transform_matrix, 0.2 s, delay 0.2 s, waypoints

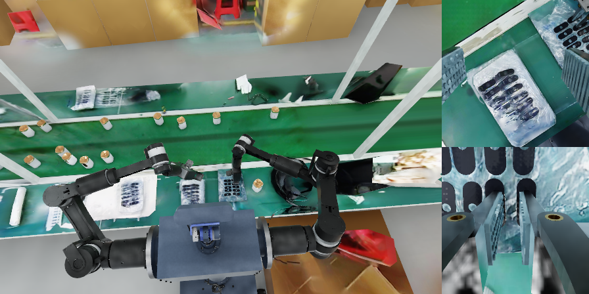R 423 -148 25, 0 0 -100, 100 -1 0, 13. L 384 67 277, 37 -24 -90, -56 -83 -1, 71. Camera -137 -40 1398, 50 -3 -87, -8 -100 -1
right matrix: 0.006 1.000 0.000 0.423 1.000 -0.006 -0.001 -0.148 -0.001 0.000 -1.000 0.025; gripper: 0.013
left matrix: 0.746 -0.555 0.369 0.384 -0.501 -0.832 -0.239 0.067 0.439 -0.007 -0.898 0.277; gripper: 0.071

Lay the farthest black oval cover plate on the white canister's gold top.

right matrix: 0.008 1.000 -0.001 0.428 1.000 -0.008 -0.001 -0.148 -0.001 -0.001 -1.000 0.025; gripper: 0.028
left matrix: 0.737 -0.565 0.372 0.384 -0.506 -0.825 -0.251 0.062 0.449 -0.003 -0.894 0.277; gripper: 0.072
